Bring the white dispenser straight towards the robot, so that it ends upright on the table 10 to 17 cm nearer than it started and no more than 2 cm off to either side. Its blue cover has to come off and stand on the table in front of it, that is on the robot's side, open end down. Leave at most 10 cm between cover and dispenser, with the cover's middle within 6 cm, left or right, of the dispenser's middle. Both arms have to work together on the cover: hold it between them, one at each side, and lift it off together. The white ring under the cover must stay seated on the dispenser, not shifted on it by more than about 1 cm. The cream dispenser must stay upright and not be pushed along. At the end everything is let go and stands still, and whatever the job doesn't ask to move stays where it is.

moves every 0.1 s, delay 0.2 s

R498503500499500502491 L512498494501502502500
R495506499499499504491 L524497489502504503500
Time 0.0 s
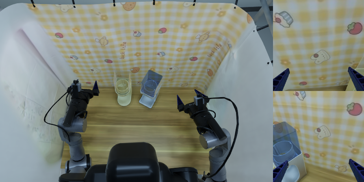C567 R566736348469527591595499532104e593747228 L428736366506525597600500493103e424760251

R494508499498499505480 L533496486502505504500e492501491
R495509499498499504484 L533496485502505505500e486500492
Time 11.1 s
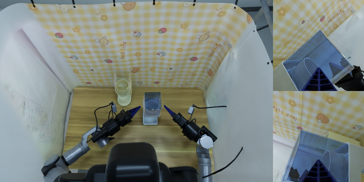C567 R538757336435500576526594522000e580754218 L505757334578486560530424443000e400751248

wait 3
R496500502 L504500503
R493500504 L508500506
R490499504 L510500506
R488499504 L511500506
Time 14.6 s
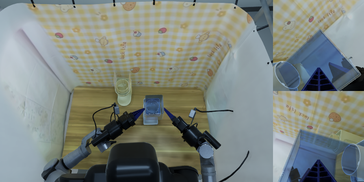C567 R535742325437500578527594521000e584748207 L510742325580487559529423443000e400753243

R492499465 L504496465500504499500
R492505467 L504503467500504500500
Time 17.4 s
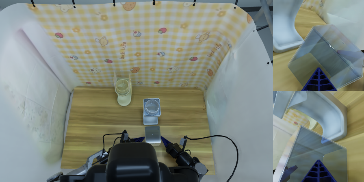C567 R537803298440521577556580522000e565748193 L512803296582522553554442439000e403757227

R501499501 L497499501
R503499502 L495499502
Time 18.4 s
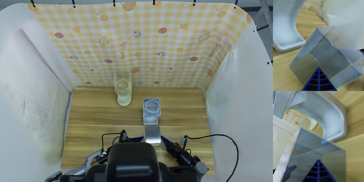C567 R538802299439520576555580523000e567749195 L510802297583521552553442439000e401755228

R509474502 L493482503
R507474502 L495482503
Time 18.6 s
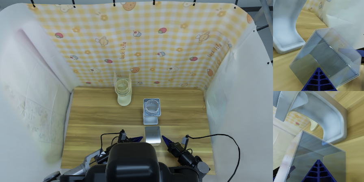C567 R540799299438520576554581523000e568748194 L508800297583521552553442439000e399754228

R505477502 L497485502
R503487501 L498492501
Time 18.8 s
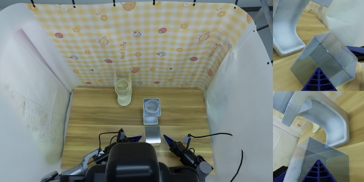C567 R541795299438520576554581523000e570746193 L507797297583521552553442439000e397753228

R501496500 L499497500
hold
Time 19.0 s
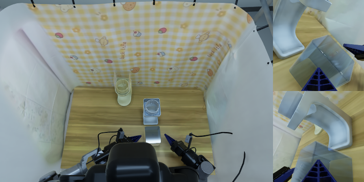C567 R542791300438520576555580523000e571745191 L506794298583521552553442439000e396752228

hold
hold
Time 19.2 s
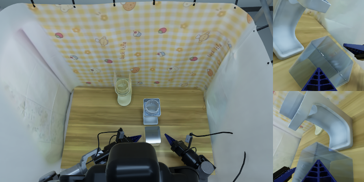C567 R542790300438520576555580524000e571744191 L506794298583521552553442439000e396752228

hold
hold
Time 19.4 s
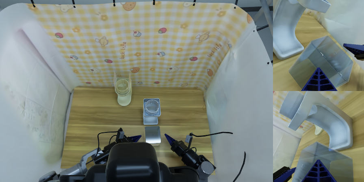C567 R542790300438520576555580524000e571744191 L506794298583521552553442439000e396752228

hold
hold
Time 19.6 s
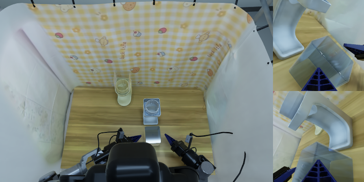C567 R542790300438520576555580524000e571744191 L506794298583521552553442439000e396752228

hold
hold
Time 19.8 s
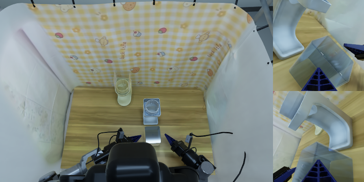C567 R542790300438520576555580524000e571744191 L506794298583521552553442439000e396752228

hold
hold
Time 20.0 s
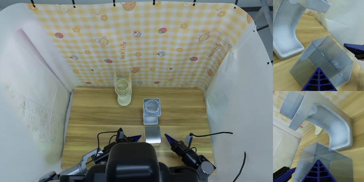C567 R542790300438520576555580524000e571744191 L506794298583521552553442439000e396752228

hold
hold
